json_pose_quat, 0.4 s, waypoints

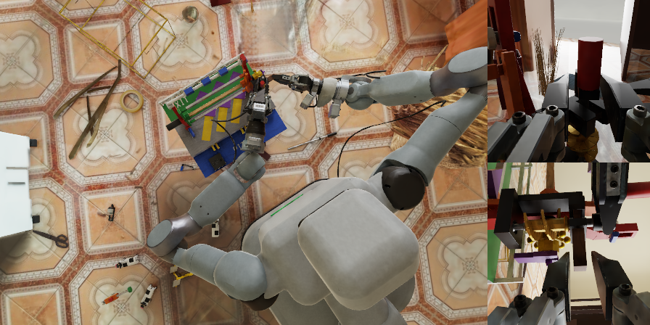R 452 -192 449, 73 68 -1, 1 0 100, 19. L 465 -148 474, 75 -67 0, -67 -75 1, 24. Camera 223 91 1533, 4 -3 -100, -56 -83 0
{"right": {"position": [0.452, -0.192, 0.449], "rotation": [0.278, 0.284, 0.650, 0.647], "gripper": 0.019}, "left": {"position": [0.465, -0.148, 0.474], "rotation": [0.256, 0.662, -0.248, 0.659], "gripper": 0.024}}

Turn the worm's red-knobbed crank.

{"right": {"position": [0.424, -0.222, 0.449], "rotation": [0.279, 0.287, 0.650, 0.646], "gripper": 0.018}, "left": {"position": [0.448, -0.130, 0.500], "rotation": [0.258, 0.661, -0.247, 0.660]}}
